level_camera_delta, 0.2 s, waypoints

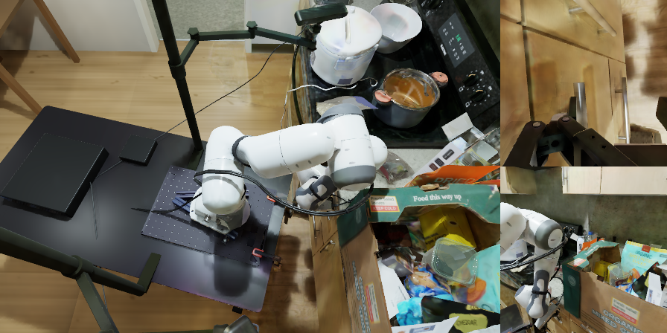R 319 1267 452, 33 89 -32, -92 37 9, 77. Camera 1513, 0 88 48, 100 0 0

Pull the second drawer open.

R504508492498502493499
